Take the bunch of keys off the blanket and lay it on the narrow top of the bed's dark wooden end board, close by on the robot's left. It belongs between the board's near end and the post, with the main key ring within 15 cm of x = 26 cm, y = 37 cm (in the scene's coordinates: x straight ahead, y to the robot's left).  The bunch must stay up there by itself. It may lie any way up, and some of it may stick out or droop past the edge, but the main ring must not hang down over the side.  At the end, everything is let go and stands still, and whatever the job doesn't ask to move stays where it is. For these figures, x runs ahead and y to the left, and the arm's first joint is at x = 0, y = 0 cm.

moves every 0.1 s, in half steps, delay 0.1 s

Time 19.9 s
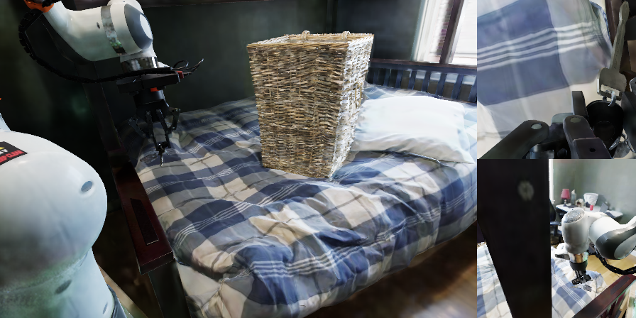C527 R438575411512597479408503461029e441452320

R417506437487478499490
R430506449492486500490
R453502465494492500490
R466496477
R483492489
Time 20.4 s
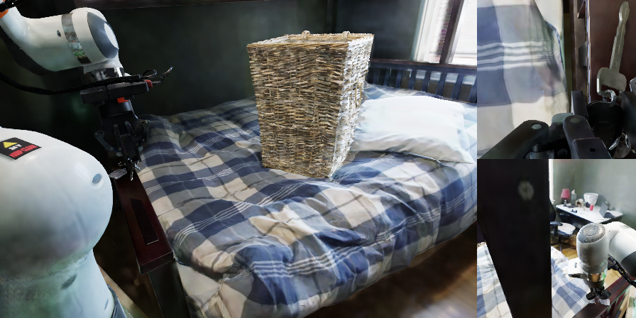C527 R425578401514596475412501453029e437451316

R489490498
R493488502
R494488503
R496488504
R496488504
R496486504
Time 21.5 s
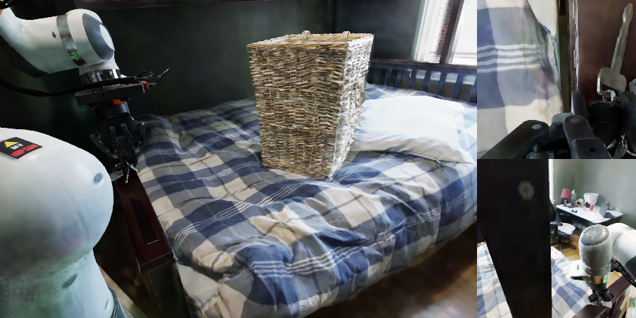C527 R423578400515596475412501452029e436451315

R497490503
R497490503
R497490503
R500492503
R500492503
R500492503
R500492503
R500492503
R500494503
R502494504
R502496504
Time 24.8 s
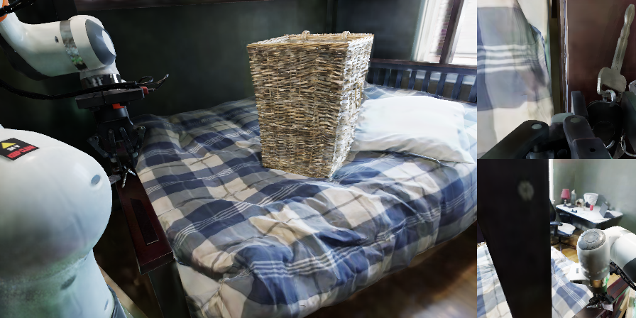C527 R422581399513595472412498452029e437452318

R496530499507500495490
R496532499507500495490
R497532497507500495490
R500530500507500495490
R503530500507500495490
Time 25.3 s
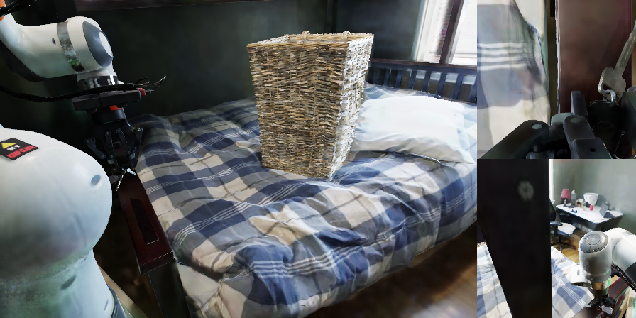C527 R420581399513595473412498452029e437452319

R504528501506502497490
R506524503507502495490
R506518505507500495490
R506516505507500495490
R507516504507500495490
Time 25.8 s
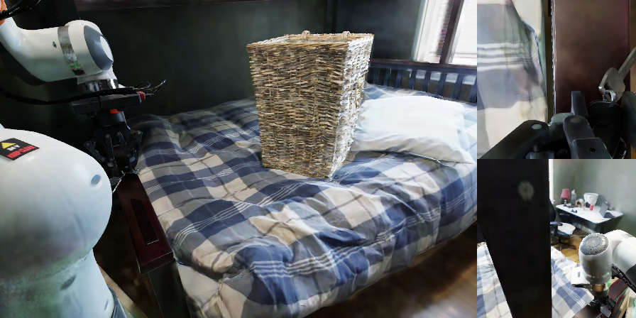C527 R420583398513595473412498452029e437452319

R507516504507500495490
R507516504507500495490
R507516504507500495490
R507514504507500495490
R507512504505500494490
R506508503
R503506503
R500504503
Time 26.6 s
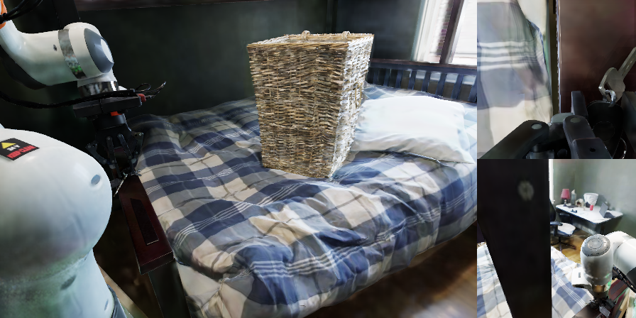C527 R420584399514596474412500452029e437452319

R500504503
R500504503
R500504503
R500504503
R500504500
hold
R500504500
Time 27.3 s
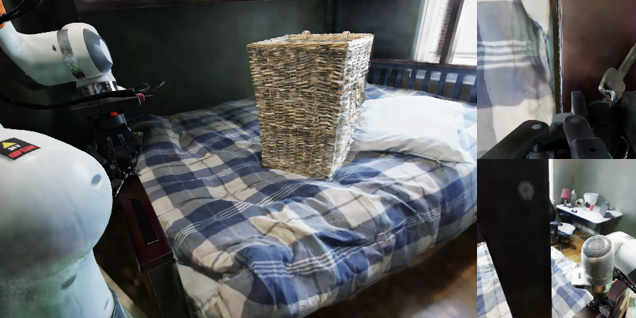C527 R420584399515596475412501452029e437452319

R500504500
R500504500
R501504499500500500533
R501504499500500500533
R501504499500500500533
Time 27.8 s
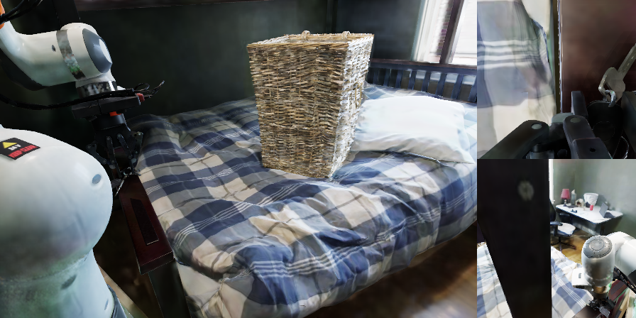C527 R420584399515596475412502452036e437452319

R503504500499500501526
R503502500499500501517
R501500501500500500509
hold
hold
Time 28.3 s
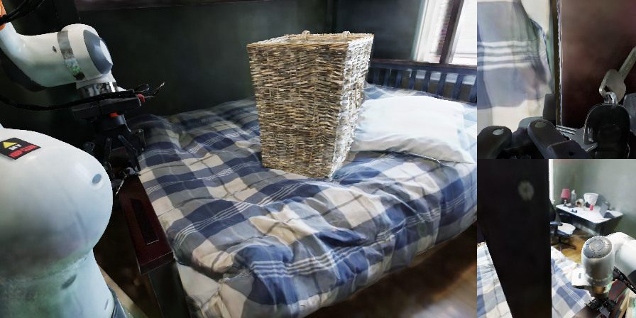C527 R420585399515596475412501452062e437452320

hold
hold
hold
hold
hold
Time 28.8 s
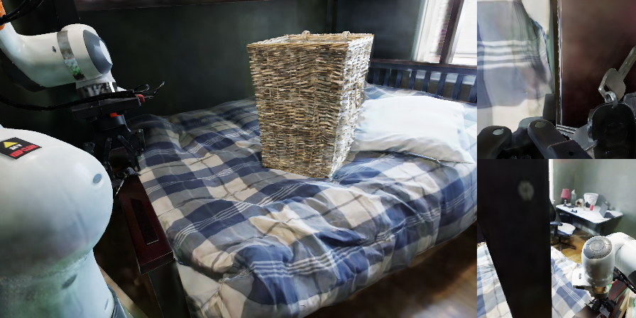C527 R420585399515596475412502452062e437452319

R500484500
R500470500
R500440500
R500410500
R497392494
R495384490
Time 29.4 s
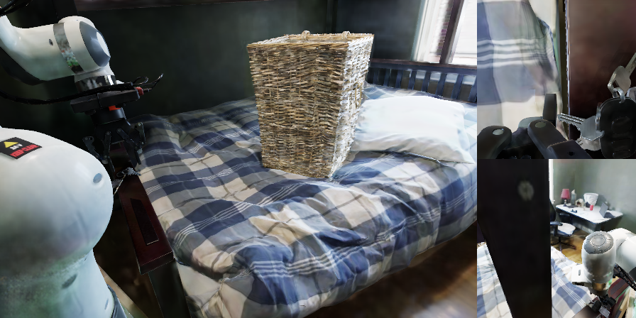C527 R421579400517596477412504453062e436451316

R492400488496498504500
R492420485495498506500
R491448483493498507500
R491470483493498507500
R489484485493498507500
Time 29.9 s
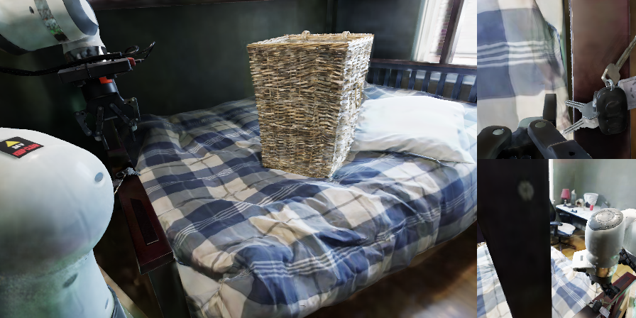C527 R422565401518596478412506453062e433450308

R489488485492498509500
R488488486492498509500
R488488486493498507500
R488488486493498507500
R488488486493498507500
R488488486493498507500
R488488486493498507500
R488488486493498507500
R491488489495498506500
R494490495
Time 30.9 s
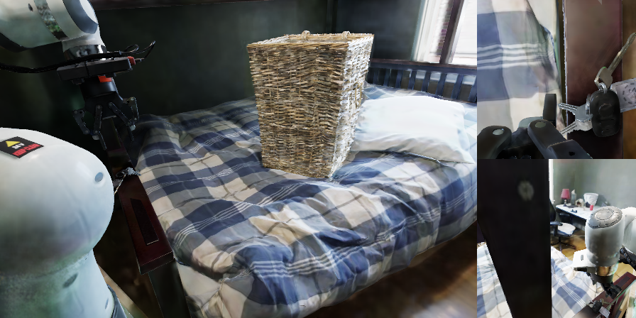C527 R421564399516596476412502452062e433450307

R497494497
hold
hold
hold
hold
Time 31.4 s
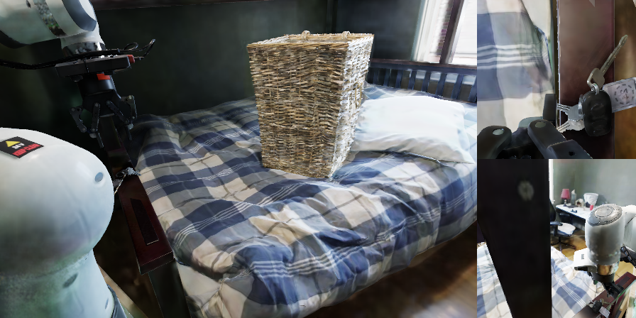C527 R420563399515596475412501452062e432450307

hold
hold
hold
hold
hold
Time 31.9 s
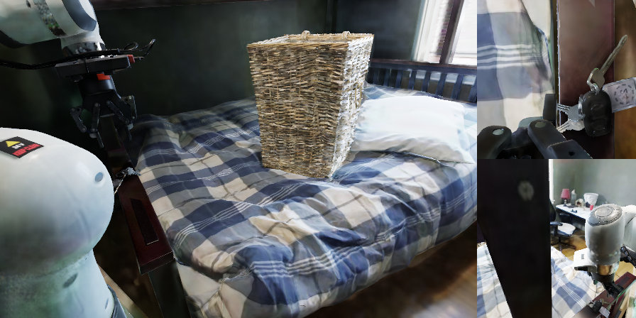C527 R420563399515596475412501452062e432450307

hold
hold
hold
hold
hold
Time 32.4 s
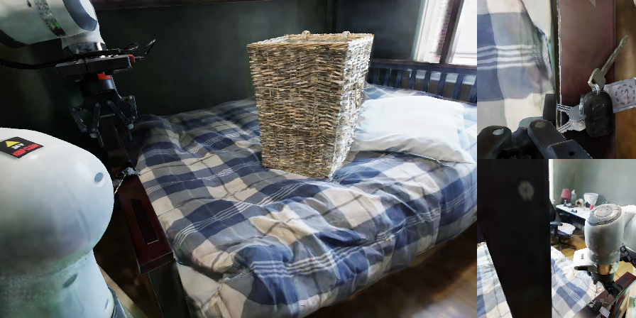C527 R420563399515596475412501452062e432450307

done
